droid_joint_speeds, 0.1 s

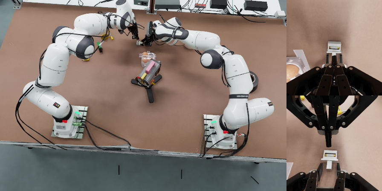R joints 20 72 28 -61 24 148 -83, 642 57 16, 1 69 -72, 100 -2 0, 36. L joints -27 50 -4 -78 -17 135 -108, 643 99 69, 0 -28 -96, 100 -1 0, 0. Camera -302 10 1276, 36 1 -93, 6 -100 1

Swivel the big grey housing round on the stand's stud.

[-0.01, -0.01, 0.02, -0.01, -0.01, 0.02, 0.00, 0.59, 0.00, 0.00, 0.00, 0.00, 0.00, 0.00, 0.00, 0.99]
